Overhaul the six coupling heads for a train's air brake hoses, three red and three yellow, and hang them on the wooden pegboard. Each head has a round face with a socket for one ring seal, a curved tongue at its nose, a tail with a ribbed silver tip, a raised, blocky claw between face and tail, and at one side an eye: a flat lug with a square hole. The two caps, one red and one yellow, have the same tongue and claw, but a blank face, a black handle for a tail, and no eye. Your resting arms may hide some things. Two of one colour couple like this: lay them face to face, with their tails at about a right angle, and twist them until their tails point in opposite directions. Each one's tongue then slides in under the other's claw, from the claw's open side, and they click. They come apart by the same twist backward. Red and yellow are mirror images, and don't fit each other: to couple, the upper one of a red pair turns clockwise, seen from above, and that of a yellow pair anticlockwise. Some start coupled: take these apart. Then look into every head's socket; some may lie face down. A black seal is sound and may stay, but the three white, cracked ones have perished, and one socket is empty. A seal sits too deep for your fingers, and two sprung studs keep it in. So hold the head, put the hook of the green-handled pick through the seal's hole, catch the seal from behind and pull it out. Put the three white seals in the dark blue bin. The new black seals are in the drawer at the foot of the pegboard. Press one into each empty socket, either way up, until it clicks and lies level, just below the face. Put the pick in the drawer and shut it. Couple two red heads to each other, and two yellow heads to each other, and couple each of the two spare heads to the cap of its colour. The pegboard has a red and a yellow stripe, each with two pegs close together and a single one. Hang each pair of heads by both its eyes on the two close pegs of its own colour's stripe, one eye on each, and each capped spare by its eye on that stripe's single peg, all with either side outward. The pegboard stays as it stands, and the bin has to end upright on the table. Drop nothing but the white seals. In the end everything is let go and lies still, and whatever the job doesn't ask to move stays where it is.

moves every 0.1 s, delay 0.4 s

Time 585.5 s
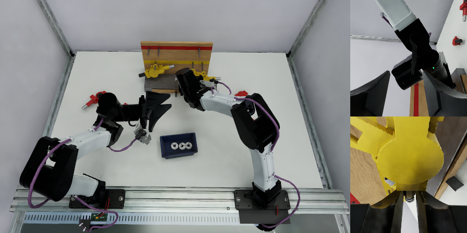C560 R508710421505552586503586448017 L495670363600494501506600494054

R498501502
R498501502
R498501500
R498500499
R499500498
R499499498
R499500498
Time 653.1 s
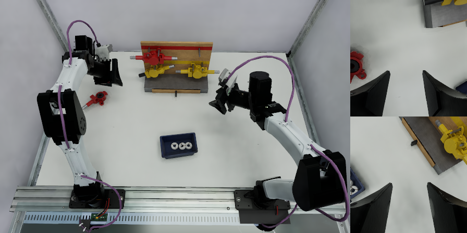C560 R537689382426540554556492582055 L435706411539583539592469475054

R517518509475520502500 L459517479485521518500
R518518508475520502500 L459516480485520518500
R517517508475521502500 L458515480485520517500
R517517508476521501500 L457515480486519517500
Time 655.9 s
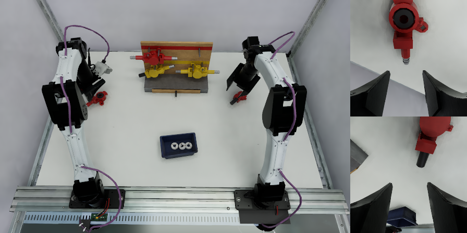C560 R565714405494598516576515437055 L404716402502600501572499431054

R513510493489510494500
R511509492491508495500
R509509491492505496500
R508507489493503497500
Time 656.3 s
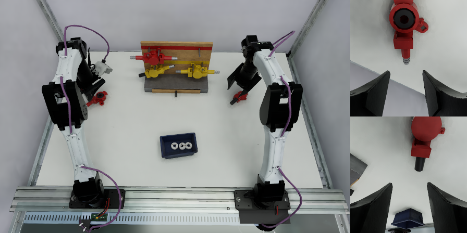C560 R566716406498599511571509430055 L404716402502600501572499431054

R507506490494502497500
R507506492495502497500
R507506493495502497500
R506506493496502498500
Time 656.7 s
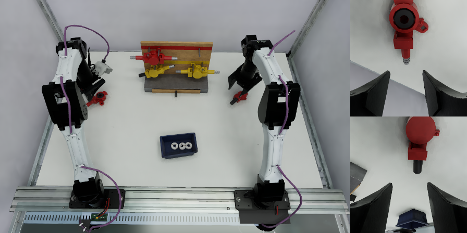C560 R567717406500600507567505426055 L404716402502600501572499431054

R504505495497501499500
R502502497
R501501498
R499501498
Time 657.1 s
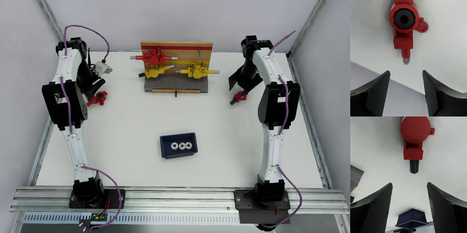C560 R568718405502600504566502425055 L404716402502600501572499431054

hold
hold
hold
R498506498 L498506499
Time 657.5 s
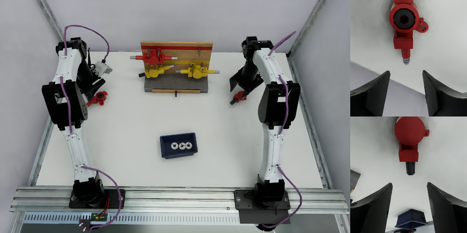C560 R569718405503600503566501425055 L404716402502600501572499431054

R497511496 L497511498
R494520495499500501500 L494521495
R492522496 L493527492
R492516501502500501500 L491524492
R493513504504500501500 L491518496
R492508507505499501500 L492513500503499501500
R492509506504499501500 L494510500503499501500
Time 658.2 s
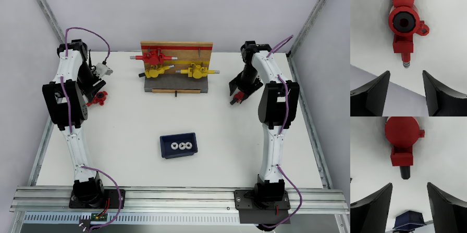C560 R569723402503600499566497425055 L404720402502600500572498430054

R492506505504499501500 L496506499
R493505505504499501500 L496507497
R494507503503499501500 L496506497
R494506503 L496507497
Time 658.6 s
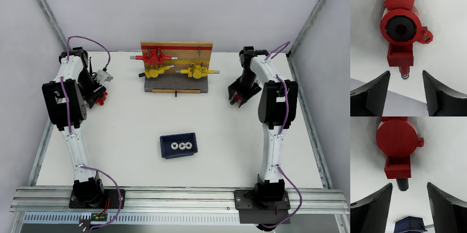C560 R569729401503600498565496424055 L402727401502600500572498430054

R494504504503499501500 L496506496
R494503504 L497507495
R494503503 L497506494
R494503502 L497505494
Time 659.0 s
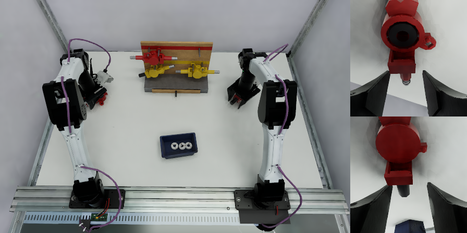C560 R569732401503600499565497424055 L402730401502600500572499430054

R494502501 L497503494
R494500502 L497502494
R494500502 L497502494
R494500502 L497502494
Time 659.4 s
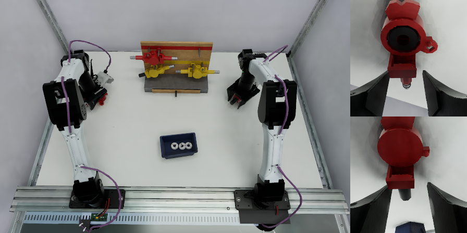C560 R569732402503600500565498424055 L402731401502600501572499430054

R494500501 L497500495
R495499501 L497498497
R497498501 L498497499
R499497501 L499496500
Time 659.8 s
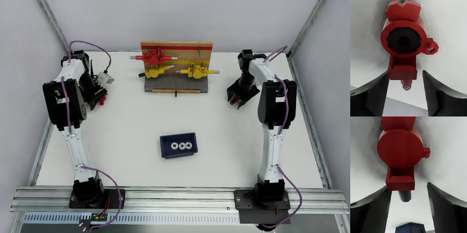C560 R568733402503600501565498424055 L402732400502600501572499431054

R500497501 L500496501
R500497501 L500496501
R500497500 L500496501
R500497501 L500496501
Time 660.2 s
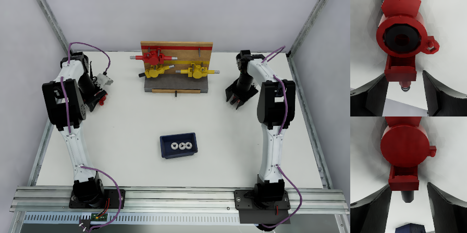C560 R567734402503600501566499425055 L401733400502600500572498431054

R500498501 L500497501
R500498501
R500498501
R501498501
R501498501
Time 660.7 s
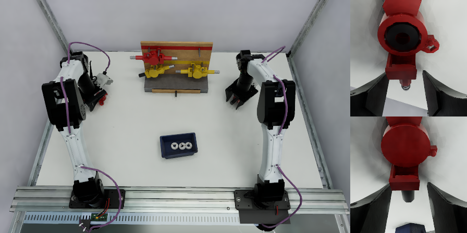C560 R567734402502600501566499425055 L401732400502600501572499431054

R500496501
R498494501
R498494501
R499494501
R499494501
R499495501
R499495502
R499495503
R499496503
R499498501
R500499500
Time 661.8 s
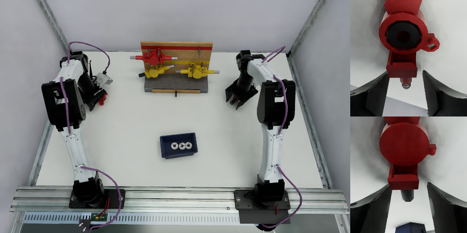C560 R567733402502600500566499425055 L401732400502600501572499431054

hold
R500499500500500500460 L500500500500500500460
R500499500500500500460 L500500500500500500460
R500499500500500500460 L500500500500500500460
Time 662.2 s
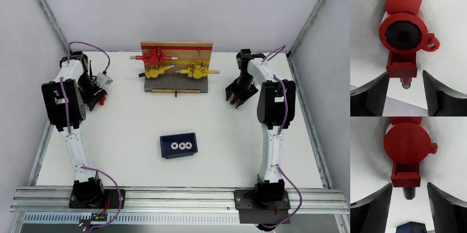C560 R567732402502600501566499424055 L401732400502600501572499431054

R500499500500500500484 L500500500500500500484
R500499501500500500485 L500501500499500500484
R500499501500500500485 L500501500500500500484
R500500501500500500485
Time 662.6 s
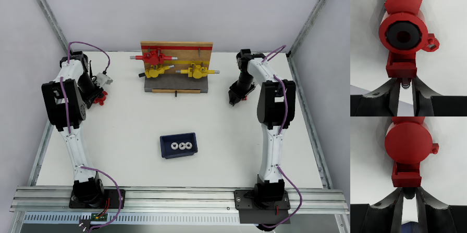C560 R567732402502600501566499425017 L401732400502600501572499431017

R500494501 L500494500
R500488500 L500488500
R498477499501499501490 L503475497501499499490
R497468497502497502490 L506462495503498499490
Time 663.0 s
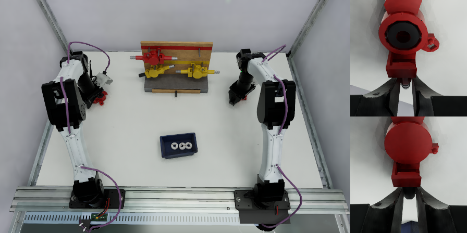C560 R567732402502600501566499425017 L401732400502600501572499431017

R493470494505493504490 L516457488508495496490
R489472493509489506490 L526456482513492493490
R489482493509488506490 L527466480512491492490
R488492492509486507490 L533476482513490489490
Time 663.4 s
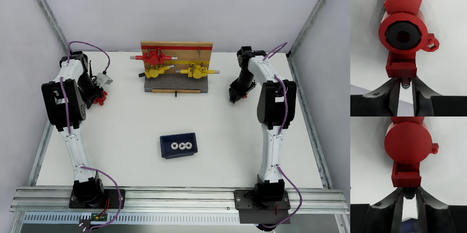C560 R567727403502600502566500425017 L401730399502600500572498431017

R487500495510485507490 L537485487515490487490
R487505496510485507490 L538491486514491486490
R486502497513484507490 L540486485515491485490
R485497501515483508490 L540480490517491483490
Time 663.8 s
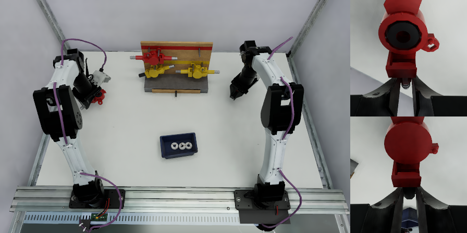C560 R564717401496599511571511430017 L406717391505599510577503436017

R486497502515484507490 L539482491516491483490
R485496503516484507490 L541482489514492481490
R485498502516483506490 L542483488513493480490
R485500501515484506490 L541485488512494480490
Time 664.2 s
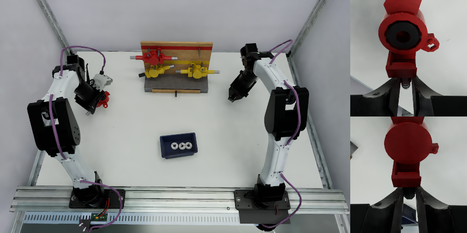C560 R561716397488598518578520441017 L415714382514597521581501442017

R485498502516483506490 L542483486511495478490
R484497502518483506490 L544481486510495477490
R485498502517483506490 L542482487509496477490
R484496502518483505490 L544482485508498476490
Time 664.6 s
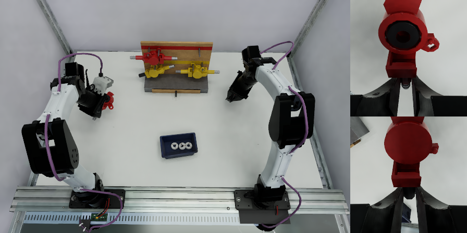C560 R557713395480594528583531454017 L425710374525591533585496448017

R484495504518482505490 L544481484507499475490
R485497503517483505490 L542482485506500475490
R485497503518483505490 L543480483504501474490
R484497502519483505490 L545479482503502474490
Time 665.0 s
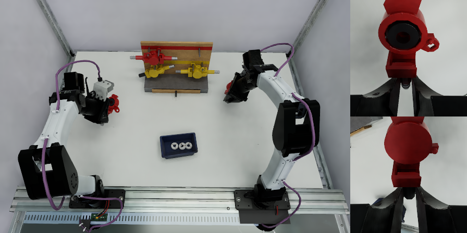C560 R554711394472589536586539468017 L433706368536584541586487451017

R484497502518483504490 L543480483503503475490
R483495503519483504490 L544479480502504474490
R483493504521482504490 L544477479501505474490
R485495503519484504490 L541478481500506475490
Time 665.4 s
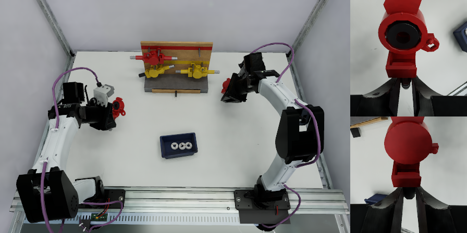C560 R551709392463582544587547486017 L443701360551573546583472452017

R485494502520483504490 L542477479498507475490
R483493503521482504490 L542477478497508474490
R484495502520483503490 L539478479497508476490
R483494501521483503490 L540476477496510476490
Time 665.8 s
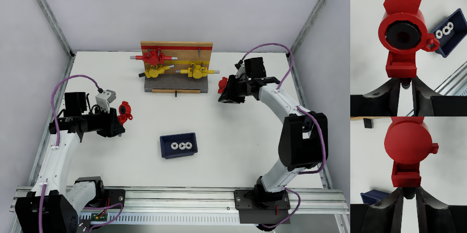C560 R547707390455575549587550504017 L454697352565561546575458449017

R483493501522483503490 L540474477495511476490
R485493501521484503490 L537476479495511478490
R484492502522484503490 L537476477494512478490
R484491502523483502490 L538474476494512478490
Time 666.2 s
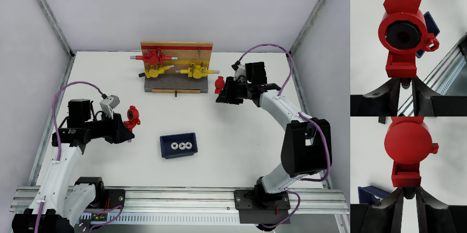C560 R544704389447566553584550522017 L463693344577549541564444447017

R484493501521484502490 L535475478494512480490
R484492500522484502490 L536473477494513481490
R484491500523484502490 L536471477493514481490
R485492499522485502490 L532474479494513483490
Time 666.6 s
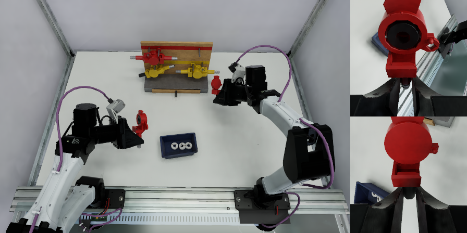C560 R540702388439557555579547539017 L473689337588537531548432445017

R484491499523484502490 L533474477493514483490
R484490499524484502490 L533472477493514483490
R485491498523485502490 L531473478494514485490
R484490497525484502490 L533475484494512487490
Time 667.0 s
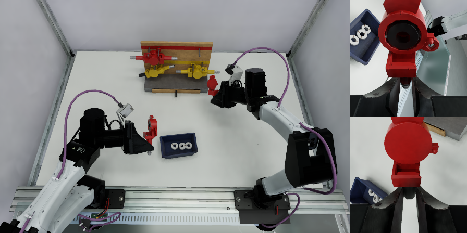C560 R537700386433549555574541553017 L482685329595526519532423445017

R483488496527483501490 L534477489495510488490
R481486495530482501490 L535483500497507490490
R480486494532482501490 L533487509499503492490
R480485493533482502490 L526488515501500493490
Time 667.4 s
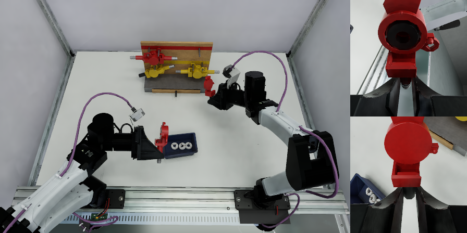C560 R534698385426540554567533567017 L490680321599515503515416448017

R481485493534482502490 L521486514503499493490
R482484493534482501490 L514480509506499492490
R482483493535483501490 L510478507506500492490
R482485492534483501490 L508479505506500493490
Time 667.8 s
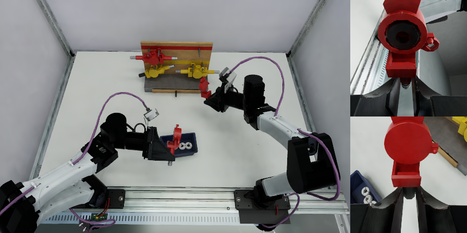C560 R528695383418527550555516582017 L501681320599513494509411456017

R482489491533484501490 L507480505505500494490
R483492491532484501490 L507482504505500494490
R483495490532485500490 L507482504504501494490
R484497490532486500490 L506484503504501495490
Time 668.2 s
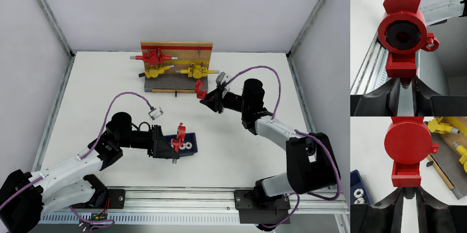C560 R523689381410513543542492590017 L502681321599511495508411455017

R484496489532486500490 L504489502503501496490
R485496489532487501490 L501494500
R485497489532487501490 L500498499
R486498488531488501490
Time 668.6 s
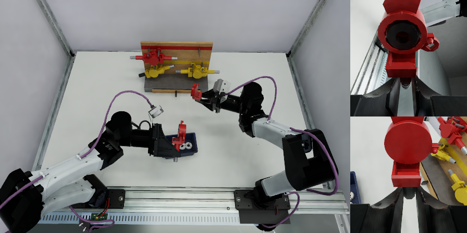C560 R518685379405502532529468590017 L504678323600508495505412453017

R486498487531488501490 L499503499
R485498487528490501490 L499503499
R483499487525492501490 L499503499
R487501490518495501490 L499502499
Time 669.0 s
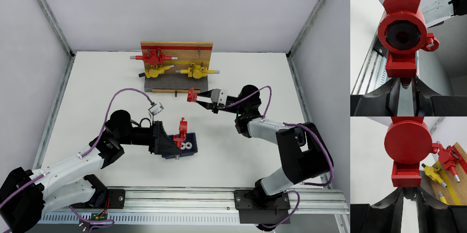C560 R513681376402494518519444581017 L504676323600505495502413451017

R489503493512498501490 L499502499
R491506496507500500490 L499503500
R490508496504501500490 L500503500
R491508498503501500490 L500502500
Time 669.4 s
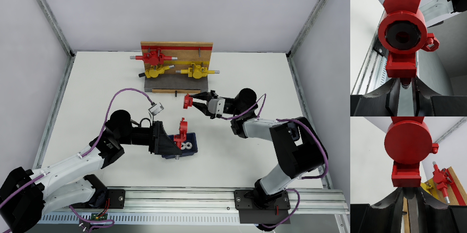C560 R508679372401490507512428568017 L504676323600505495502413451017

R493508500501503500490 L500502500
R495508502500504500490 L500502500
R494508502500504500490 L500502500
R495507502500504500490 L500502500
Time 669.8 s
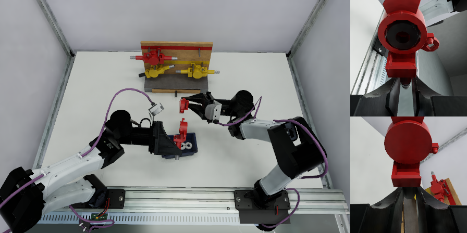C560 R505678369401489502510424564017 L504676322600505494502413451017

R498506503501504500490 L500502500
R500506505501504500490 L500502500
R502505505501504500490 L500502500
R502505505501504500490 L500502500
